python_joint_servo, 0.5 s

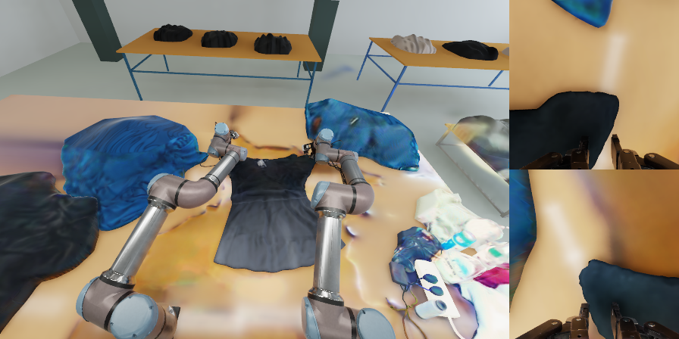R joints 81 -21 35 -130 -87 -72, 997 -364 38, 45 0 -89, -81 42 -41, 26. L joints 73 -18 28 -126 -82 64, 1002 228 41, 45 0 -89, 87 20 44, 26. Camera -98 16 982, 70 1 -71, 5 -100 3
right.servo_j([1.416, -0.365, 0.610, -2.276, -1.514, -1.263])
right.gripper.move(0.026)
left.servo_j([1.268, -0.306, 0.480, -2.199, -1.429, 1.114])
left.gripper.move(0.026)

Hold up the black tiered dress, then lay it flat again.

right.servo_j([1.416, -0.365, 0.610, -2.275, -1.514, -1.264])
right.gripper.move(0.044)
left.servo_j([1.268, -0.298, 0.458, -2.177, -1.431, 1.113])
left.gripper.move(0.044)
